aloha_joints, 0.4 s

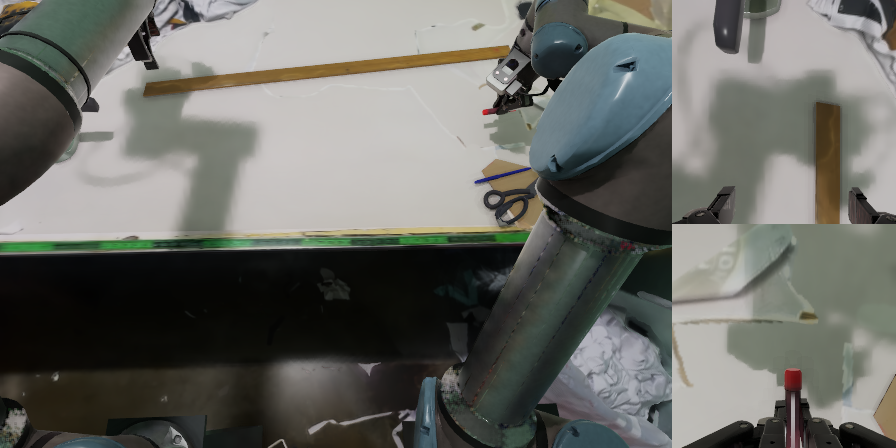R joints 72 -56 86 -120 -91 -116, 683 -388 63, -1 0 -100, -99 -15 1, 13. L joints 83 -53 65 -102 -89 77, 750 346 167, 0 0 -100, 99 11 0, 88. Camera 76 10 778, 42 -3 -91, -3 -100 1
[1.447, -0.923, 1.131, -1.776, -1.556, 1.351, 1.00, 1.251, -0.975, 1.500, -2.092, -1.581, -2.025, 0.15]

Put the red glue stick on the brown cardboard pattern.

[1.447, -0.923, 1.131, -1.776, -1.556, 1.351, 1.00, 0.981, -1.199, 1.883, -2.256, -1.580, -2.405, 0.00]
